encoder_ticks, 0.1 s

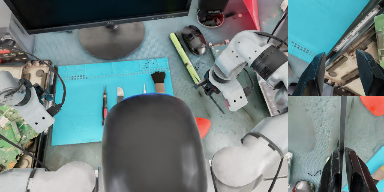R joints -87 -71 74 7 -51 -84 30, 254 -189 60, 4 4 -100, -44 90 2, 5. L joints -87 102 -81 4 4 -55 -64, 245 268 88, 21 -9 -97, -51 84 -19, 36. Camera -27 22 682, 42 -4 -91, -8 -100 0
1057,1238,2889,2129,1471,1094,2384,5,1057,3212,1124,2091,2098,1421,1324,36

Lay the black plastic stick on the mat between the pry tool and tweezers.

1053,1234,2890,2124,1462,1096,2380,0,1057,3212,1124,2091,2098,1421,1324,37
